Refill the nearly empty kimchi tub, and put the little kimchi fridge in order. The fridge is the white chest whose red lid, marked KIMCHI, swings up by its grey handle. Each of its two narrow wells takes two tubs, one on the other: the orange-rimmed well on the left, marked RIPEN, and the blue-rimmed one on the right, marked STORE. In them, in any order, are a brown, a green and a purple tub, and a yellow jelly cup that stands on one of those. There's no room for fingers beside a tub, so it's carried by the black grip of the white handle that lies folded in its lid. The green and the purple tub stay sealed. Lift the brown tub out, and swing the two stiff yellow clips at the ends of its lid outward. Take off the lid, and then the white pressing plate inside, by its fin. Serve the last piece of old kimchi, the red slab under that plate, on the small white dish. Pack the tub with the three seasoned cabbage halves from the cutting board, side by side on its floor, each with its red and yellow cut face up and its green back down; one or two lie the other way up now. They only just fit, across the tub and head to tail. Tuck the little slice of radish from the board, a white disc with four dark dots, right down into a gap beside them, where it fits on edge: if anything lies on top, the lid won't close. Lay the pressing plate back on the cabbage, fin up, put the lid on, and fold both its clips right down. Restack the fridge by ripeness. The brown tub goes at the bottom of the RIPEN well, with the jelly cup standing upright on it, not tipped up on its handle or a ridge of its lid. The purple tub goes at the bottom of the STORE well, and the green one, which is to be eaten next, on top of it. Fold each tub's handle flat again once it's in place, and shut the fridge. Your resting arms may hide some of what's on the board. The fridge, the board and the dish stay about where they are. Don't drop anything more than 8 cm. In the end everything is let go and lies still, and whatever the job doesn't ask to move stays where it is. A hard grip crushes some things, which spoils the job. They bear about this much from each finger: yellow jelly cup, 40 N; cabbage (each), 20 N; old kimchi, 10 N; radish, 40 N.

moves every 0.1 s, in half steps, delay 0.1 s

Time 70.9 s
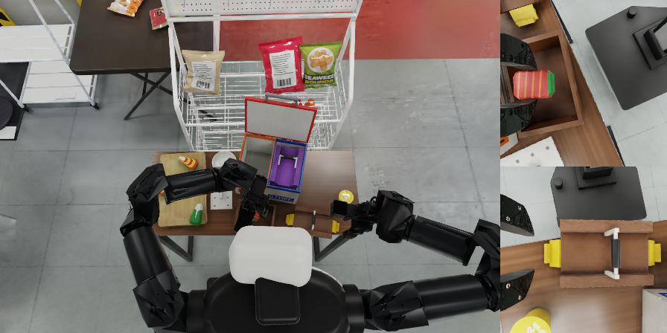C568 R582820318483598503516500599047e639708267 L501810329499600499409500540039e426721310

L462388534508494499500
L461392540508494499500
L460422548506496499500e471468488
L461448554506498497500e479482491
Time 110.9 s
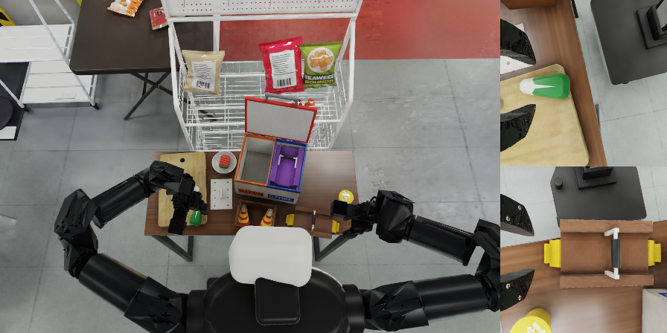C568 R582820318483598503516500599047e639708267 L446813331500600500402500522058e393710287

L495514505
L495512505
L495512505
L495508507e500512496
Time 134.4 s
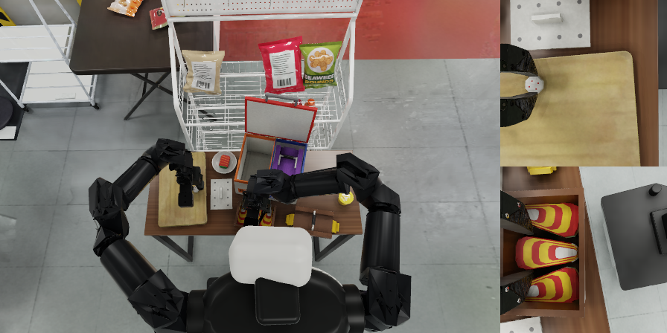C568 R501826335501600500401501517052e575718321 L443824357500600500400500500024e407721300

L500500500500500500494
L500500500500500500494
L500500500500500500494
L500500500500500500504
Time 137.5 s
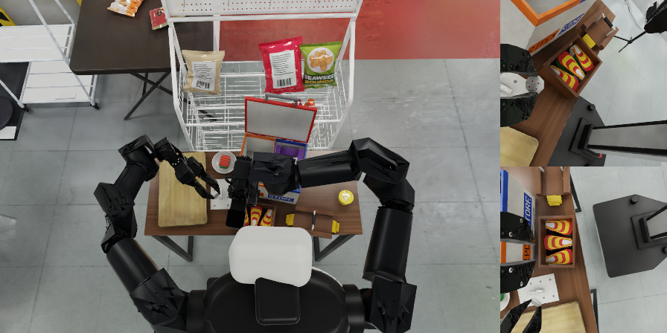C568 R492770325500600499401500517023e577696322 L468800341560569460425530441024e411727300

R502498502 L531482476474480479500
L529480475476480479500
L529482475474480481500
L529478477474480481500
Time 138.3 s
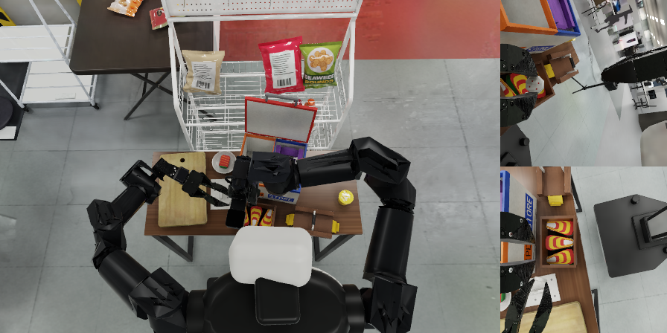C568 R492770326500600500401500517023e577694322 L481790333587533463455521413024e403732290

L531478478474480481500
L516490486485488490500
L514492486487490490500
L518486488485488488500
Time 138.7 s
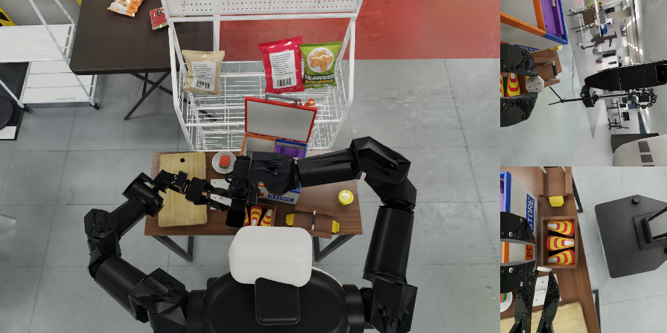C568 R492770326501600500401501517023e577693321 L486786330594517471468513406024e399734284

L516490484483490488500
L509496491489492493500
L509498491493494495500
L509494491493494493500
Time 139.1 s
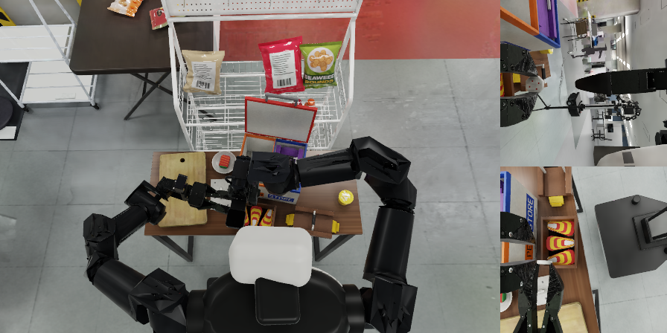C568 R492770326501600500401501517023e577693321 L489784328597508476475507403024e398735281

L509494491491492493500
L509494491491492493500
L509494491491494493500
L507496493493496495500
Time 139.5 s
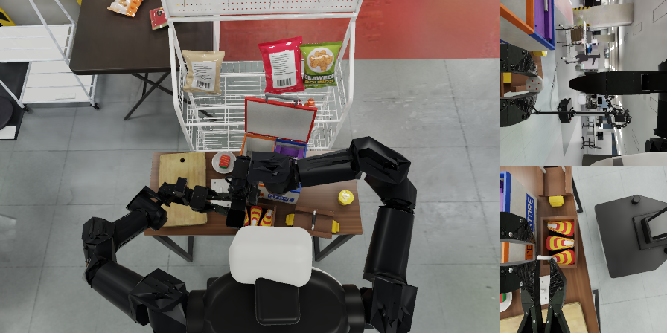C568 R492770326501600500401501517023e577692321 L492782327598502481481503402024e397735279

L502500496
hold
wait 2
R498514502
R494528501
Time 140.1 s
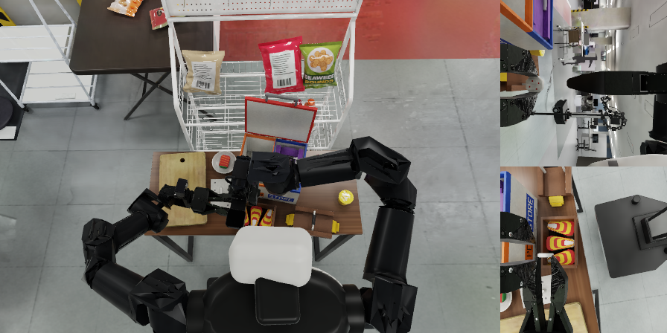C568 R492770326501600500401500517023e577693321 L492782326598500482482501402024e397736279

R496532502
R498520502
R500516502
R498516502
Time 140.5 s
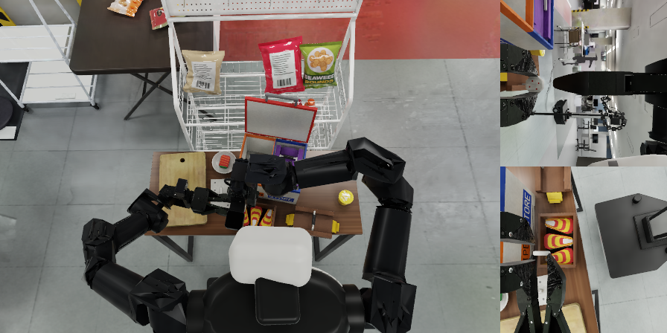C568 R491775326501600500401501517023e576695322 L492782326598500482482500402024e397736278

R500518500
R500512500
R500512500
R500514502e502520500
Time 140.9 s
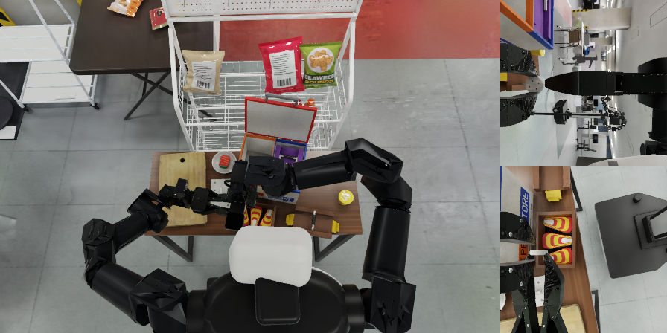C568 R491778326501600500401501517023e575696322 L492782326598500482482500402024e397736278

R502516502e504522500
R500508500498502502495
R500500502500502502495
R498498502500502500490
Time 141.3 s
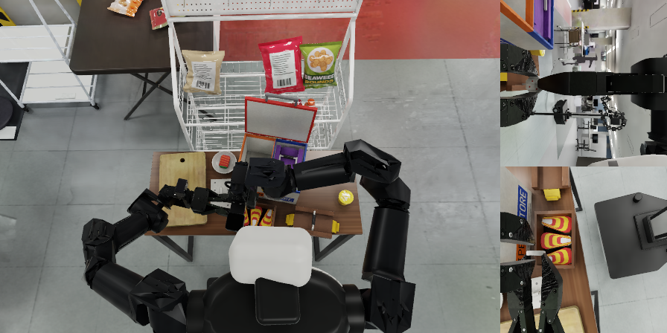C568 R491780326501600500401501517021e575699322 L492782326598500482482500402024e397736278

R498500500500500500490
R498500500500500500491
R500498502500502500493
hold
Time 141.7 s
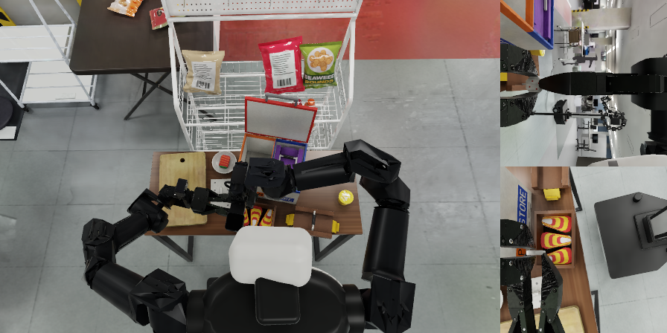C568 R491780326501600500401501517010e575699322 L492782326598500482482500402024e397736278

hold
hold
hold
hold
R500500500500500500495
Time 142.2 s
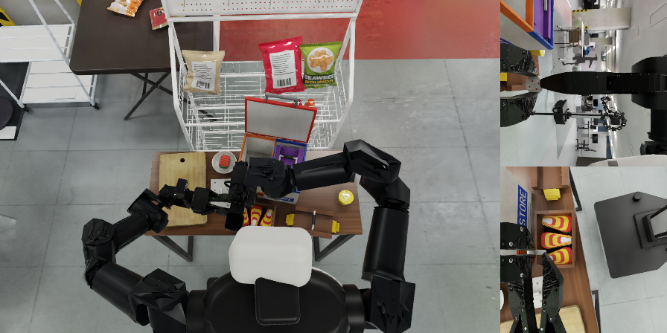C568 R491780326501600500402501517007e575699322 L492782326598500482482500402024e397736278

R500500500500500500495
R500500500500500500495
R500500500500500500495
R500500500500500500495
R500500500500500500505
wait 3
L500500500500500500521
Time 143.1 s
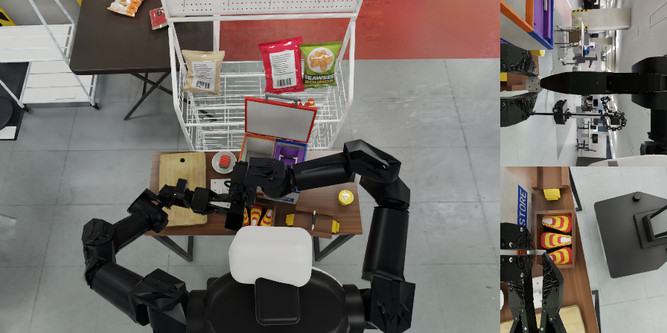C568 R491780326501600500402501518006e575699322 L492782326598500482482500402024e397736278

L500500500500500500521
L500500500500500500517
L500500500500500500508
hold
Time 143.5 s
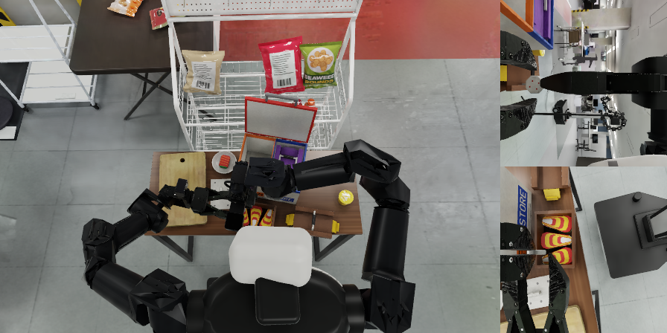C568 R491780326501600500402501518006e575699322 L492782326598500482482500402043e397736278

hold
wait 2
L471502507502502502500
L442504513503504504500
L429504522505502505500
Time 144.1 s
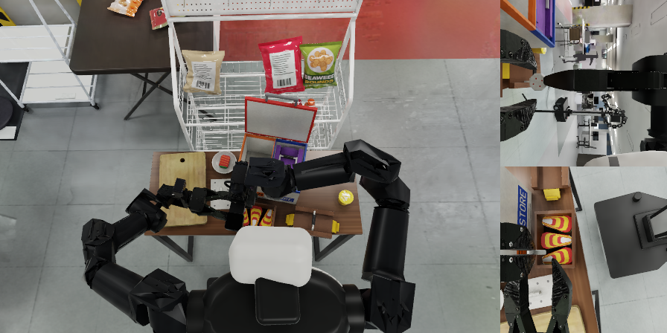C568 R491780326501600500402501518006e576699322 L488783326598501480480500402044e397736279

R515526506500506500500 L453508521511506507500
R529552514500512502500 L478514517515510512500
R541566511498514500500 L490512517517512512500
R530548504498510498500 L492506513513508508500
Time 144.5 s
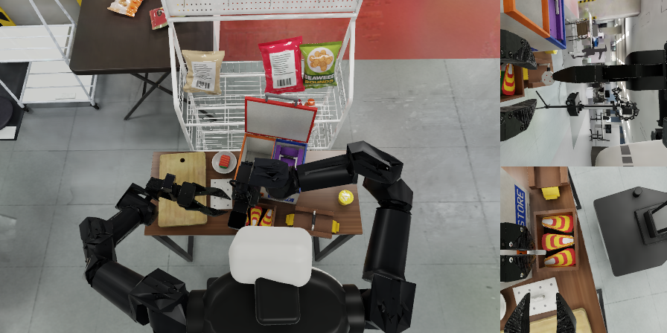C568 R494786329499600501403499523006e578702322 L479786329596509475474506404044e397735280

R528548503498510498500e519534496 L497508512513510508495
R531556510500512500500e525540493 L497512510515514512495
R539566509498514500500 L498512516517514512500
R530546504498508498500 L498506514513508508500
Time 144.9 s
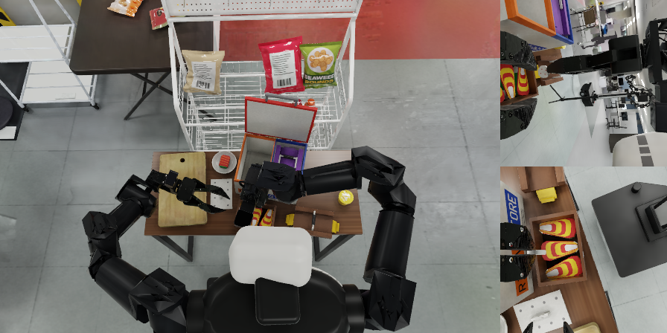C568 R500796331499600501405499532006e583708321 L478789331593519468466513407041e400735284

R530546504498510498500 L501508510511508507500
R533556512500514500500 L497514512515512512500
R541568511498516500500 L498514514517514512500
R530548506498510498500 L501508512513510508500
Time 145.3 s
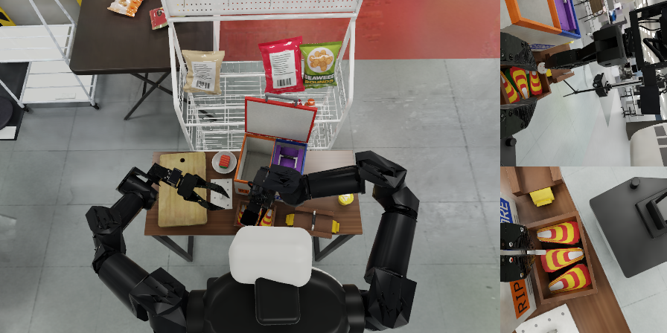C568 R506807333499600501408499540006e586713319 L477791333588530464458518411040e403734288

R514522500 L499514512517514512495
R502504500 L494522515522520519495
L495522522526522521494
L495524522526522521500
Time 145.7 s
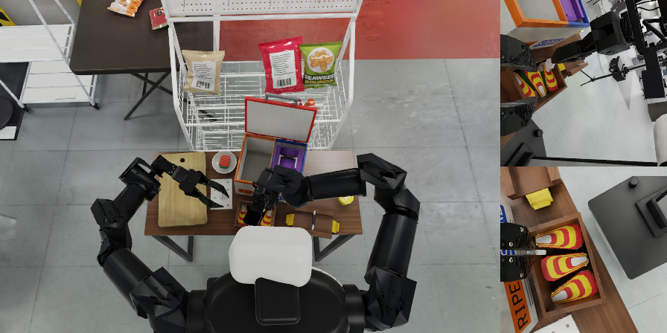C568 R509811334500600500410500543006e588715319 L476796335580544459445524420036e407733293

L493524523526522521500
L495524522526522521500
L495524522528522521500
L493524521526522519500e518490518
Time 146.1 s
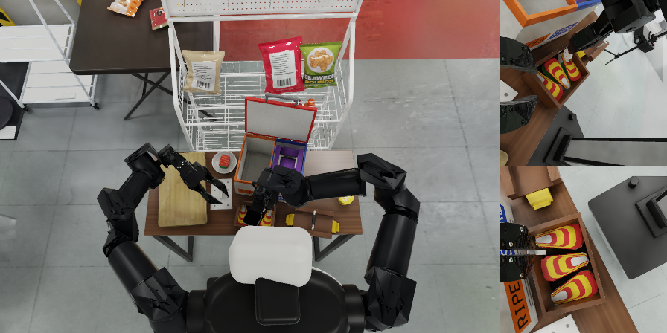C568 R509811334500600500410500543006e588715319 L474802339564564457429527435034e412730299

L493522521526524519494e518492516
L497522522526522519494
L497520522526522521493
L495522522526522521500
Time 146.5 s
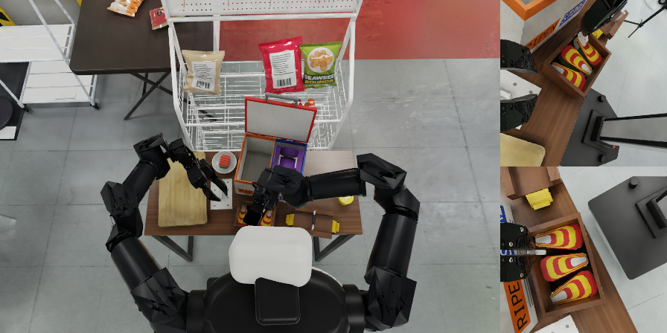C568 R509811334500600500410500543006e588715319 L472808343546580462416525452029e415728302

L495522522526524521500
L493522521526524521500
L495522522526524519500
L496522520524522521500
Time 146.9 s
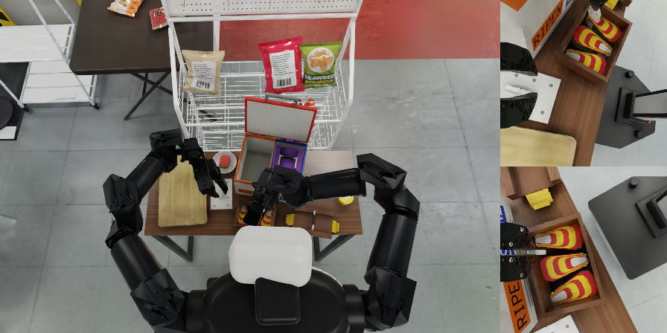C568 R509811334500600500410500543006e588715319 L470814347526592472406518471026e415724304

L501512510515512512500
L503510510513512510500
L492514513516514514500
L499512512515514512500
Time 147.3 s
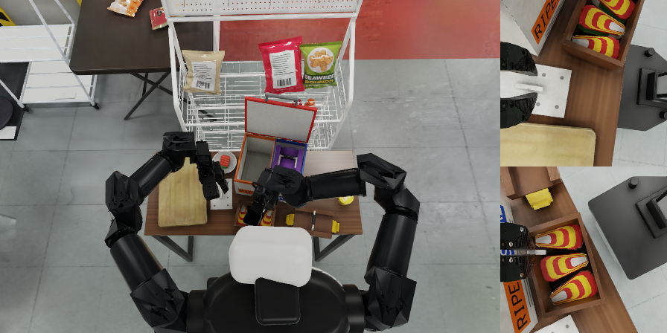C568 R509811334500600500410500543006e588715319 L468817350513597482402510483026e415723305

L501506506507508505500
L501506506507508505500
L501508508511510509500
L501510508511510509500
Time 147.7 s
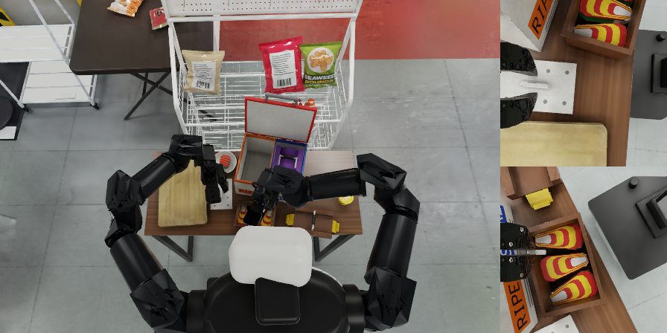C568 R509811334500600500410500543006e588715319 L468820352506599488401505490026e415723305

L499510510511510509500
L501506508507508507500
L504502502
Le498508496
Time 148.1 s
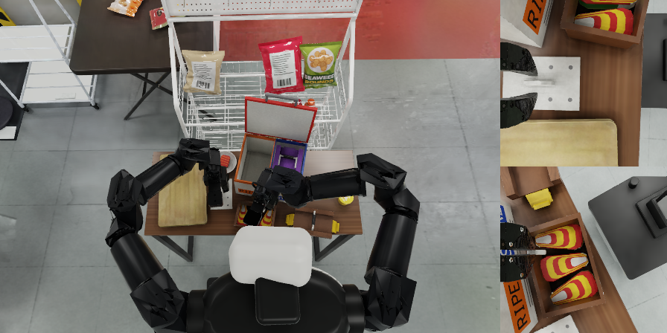C568 R509811334500600500410500543006e588715319 L467822353500600494400500496026e416723305

Le497508496
hold
hold
hold
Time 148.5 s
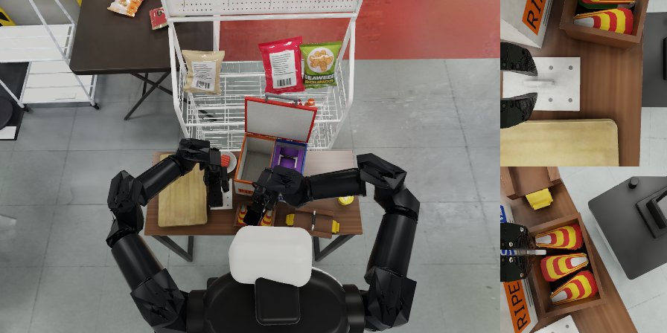C568 R509811334500600500410500543006e588715319 L467822353500600494400500497026e416724305

hold
hold
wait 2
R500518498
R500532498
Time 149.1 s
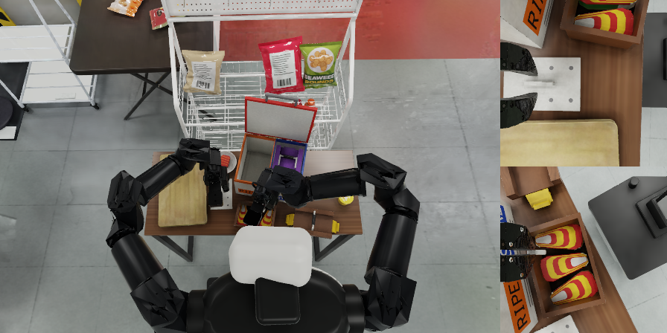C568 R509811334500600500409500543006e587715319 L467821353500600494400500497026e416724305

R501530494
R500522496
R498522498
R500516496
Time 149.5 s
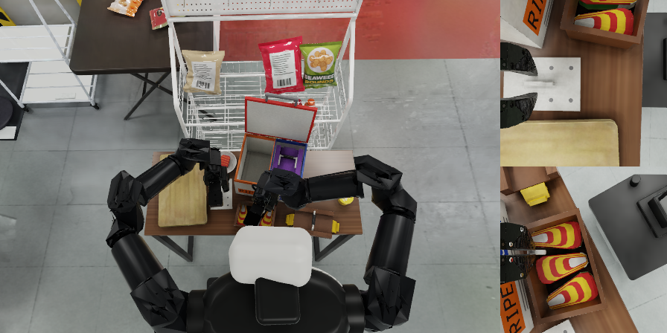C568 R509816334500600500409500543006e586717318 L467821353500600494400500497026e416724305

R500514496
R500514498
R500518498
R498512498
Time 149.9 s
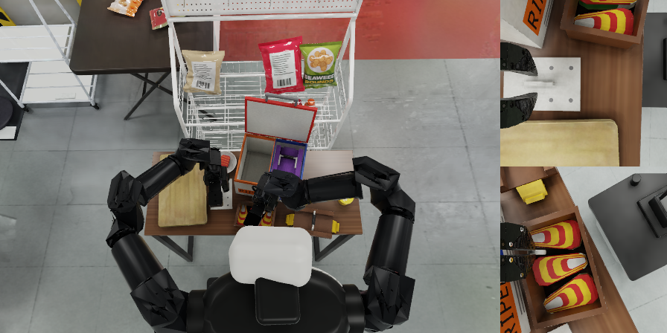C568 R509819334500600500409500543006e586719318 L467821353500600494400500497026e416724305

R498512498
R500514498
R500514496
R500508496498498502514
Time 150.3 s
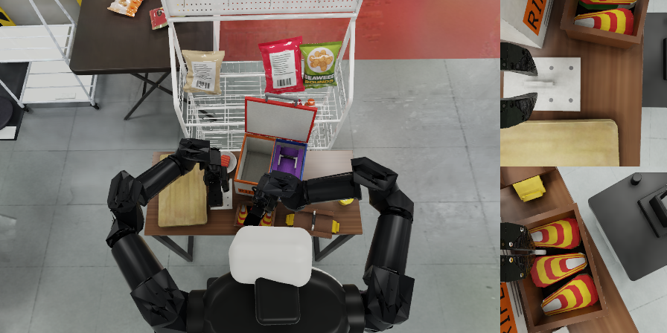C568 R509821334500600500409500543006e585720318 L467821353500600494400500497026e416724305

R498504498500498502508
R502502500500500500506
hold
hold
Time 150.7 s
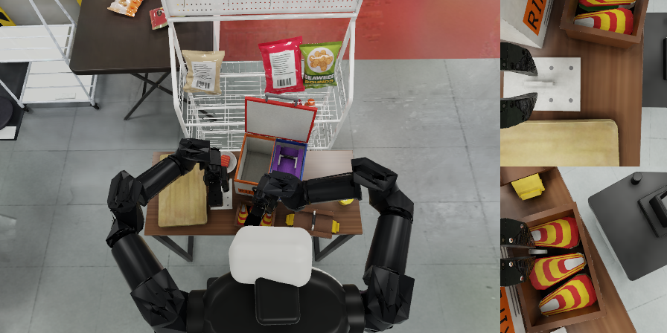C568 R508822334499600500409499541013e585720318 L467821353500600494400500497026e416724305

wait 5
L502508498
L502516498
L504518498
L502516500502500498500
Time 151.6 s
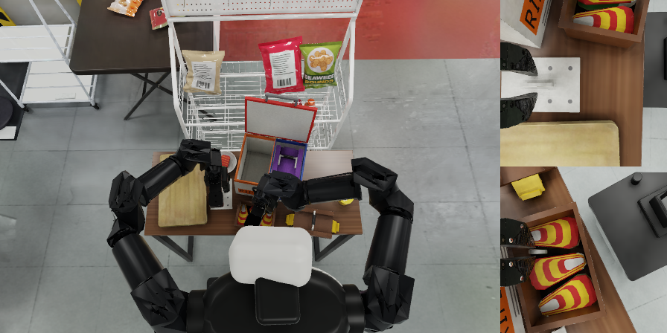C568 R509822334500600500409500541013e585720318 L468823353500600494400500497026e417725305

L502516500
L498516498
L498516500
L500510500
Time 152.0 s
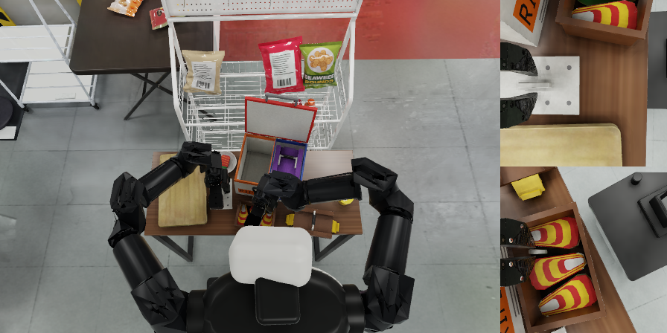C568 R509822334500600500409500541013e585720318 L468826353501600496400501497026e417726305

L500504498500500500492
L500500500500500500492
L500500500500500500485
L500500500500500500486
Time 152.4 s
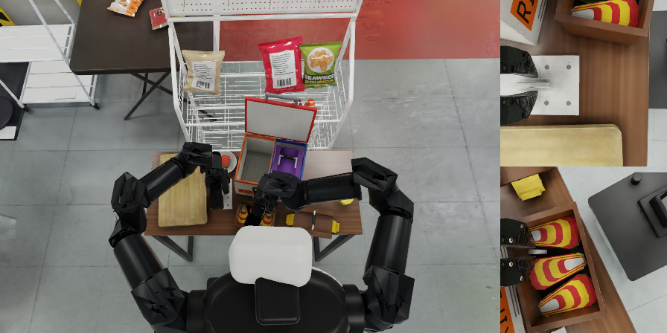C568 R509822334500600500409500541013e585720318 L468827353501600496400500497019e417726305

L500500500500500500488
L500500500500500500491
L500500500500500500494
L500500500500500500495
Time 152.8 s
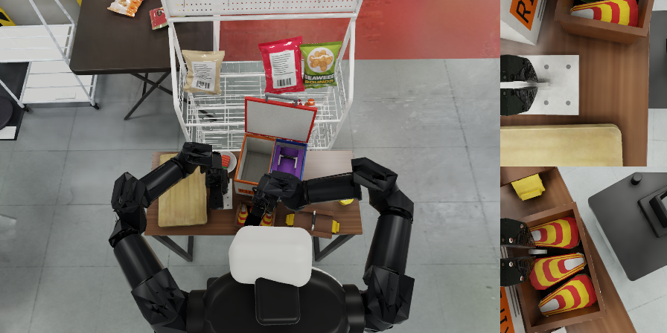C568 R509822334500600500409500541013e586720318 L468827353501600495400500497007e417726304

L500500500500500500495
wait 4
R500474500 L500452496500498500494
R500446500 L501404492500494500494
R493442505 L501398494502492498494
R489452509503502504500 L499418490502490498494
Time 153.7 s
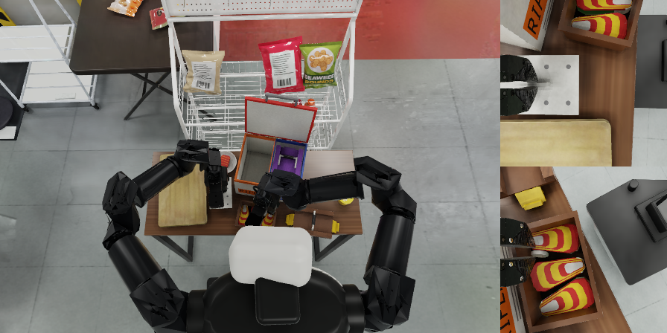C568 R510817332501600498409502542014e587718318 L468816351500600495400500495007e413722303

R493462505 L500428484500490500494
R491470507 L499448492500494500494
R506478497503508504506 L501448492502494498494
R524482485502518504506 L498438486500490500494
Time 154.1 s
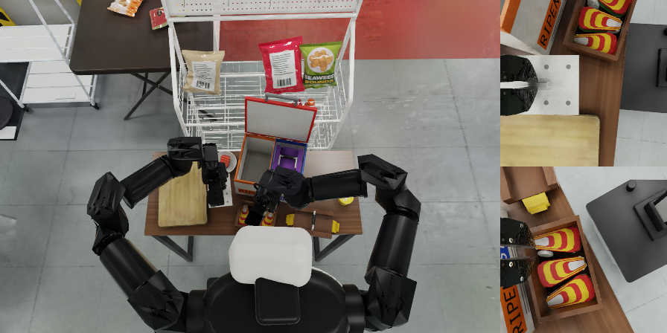C568 R511812332501600498410501544014e589716318 L468803348501600495401500489007e407717300

R531484478501520506505 L500428486500490500494
R516486484501514506500 L499448492502494500494
R520490480501516506506 L506452485502488500494
R531490478501522506506 L514444471500480500494
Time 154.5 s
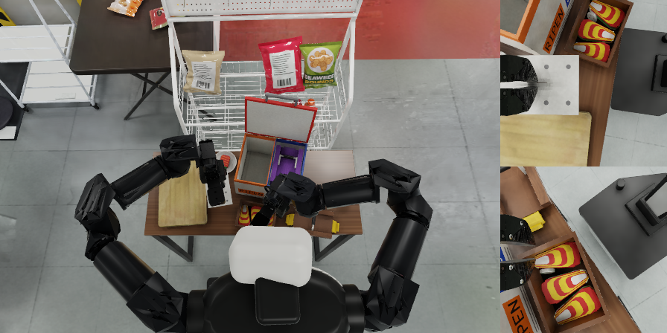C568 R518811328499600498417500556019e598716315 L468791345501600495402500482007e403713298

R540492471499524506505 L518436468502480498494
R544492471501526506508 L524456465502476498494
R550492472501530506507 L533474458502470500494
R537492478499522506505e549516462 L529486463500476500494
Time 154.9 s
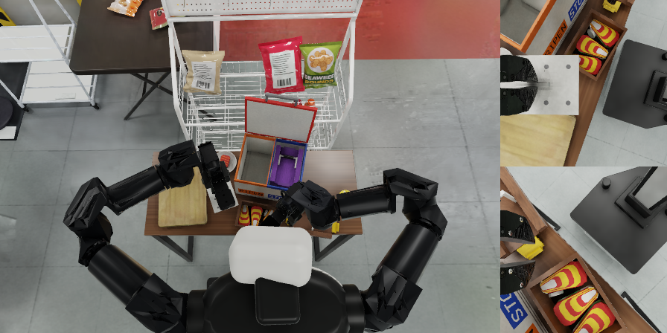C568 R529811322496600498430499572026e608718309 L473781338502600496407500464007e399711295

R540490483499522506508e550514456 L531492463500478500494
R550492484501528506506 L535498460500470500494
R542492489501524506505 L535500464500478500494e510488513
R543492491501524506507 L530504465500478500494e514486518
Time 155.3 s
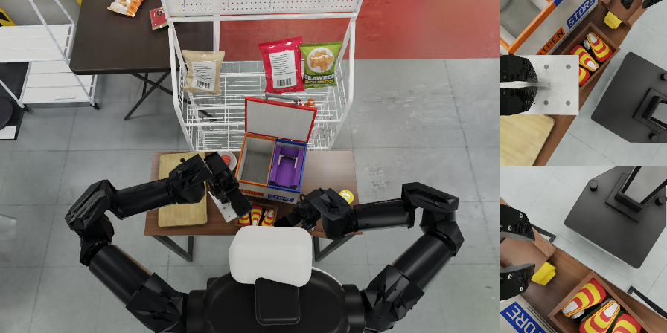C568 R540811317493600497445499583034e619720299 L480780331503600496416500446007e400712295

R555490495503528506506 L532502468500472500494
R547492496502524504505 L530504469500480500494
R546494500502524504507 L525514477500478500494
R556498503503530506506 L524522481500470500494
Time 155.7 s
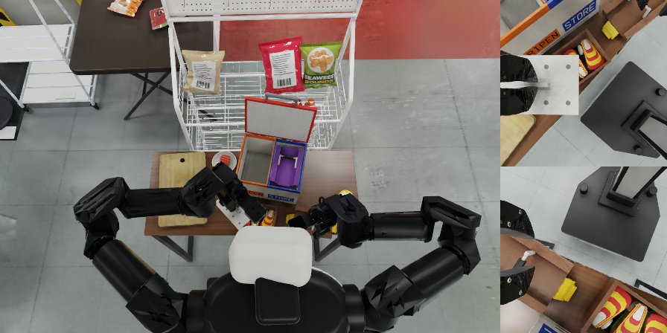C568 R551811314490599497461499592040e628719288 L485781325504600497427501431007e404711299

R548498504502524504500 L520520482500478500494e527498523
R545502509502524504500 L515528492500480500494e526500521
R554506517503530504500 L510536503500472502494
R550506518504524502500 L508532499498478500494
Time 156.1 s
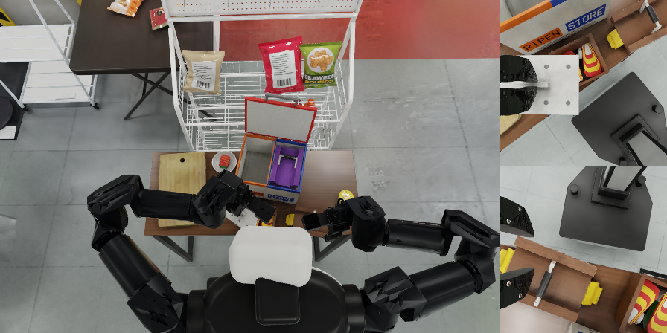C568 R562812312487599498481499598044e635717277 L489786324504600498442501418007e409713303

R546510522503524504500 L505540505500478500494
R553516525502528504500 L502550516500470500494
R553514527502524500500 L503544510498476500494
R541512525504520502500 L503538508498480500494
